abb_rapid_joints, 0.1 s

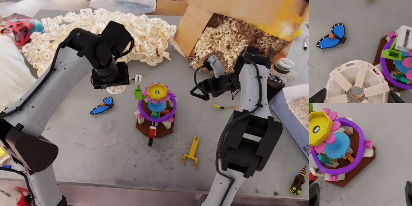R joints -13 121 117 -74 -45 -50, 459 -211 208, 30 66 -69, 73 -63 -28, 93. L joints -25 108 123 -84 -14 -38, 389 96 276, 42 8 -90, 26 -97 4, 63. Camera -48 -95 761, 60 7 -80, 12 -99 0
T_ROB_R: MoveAbsJ [-12.5,120.6,116.8,-73.9,-45.2,-50.0], vmax, fine, tool0;
T_ROB_R: g_MoveTo 92.7;
T_ROB_L: MoveAbsJ [-24.8,108.1,123.3,-83.9,-14.2,-37.5], vmax, fine, tool0;
T_ROB_L: g_MoveTo 63.2;

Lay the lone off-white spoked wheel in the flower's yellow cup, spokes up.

T_ROB_R: MoveAbsJ [-12.4,120.5,116.8,-73.9,-45.1,-49.9], vmax, fine, tool0;
T_ROB_R: g_MoveTo 93.0;
T_ROB_L: MoveAbsJ [-30.3,113.6,133.0,-80.1,-9.8,-22.6], vmax, fine, tool0;
T_ROB_L: g_MoveTo 52.4;
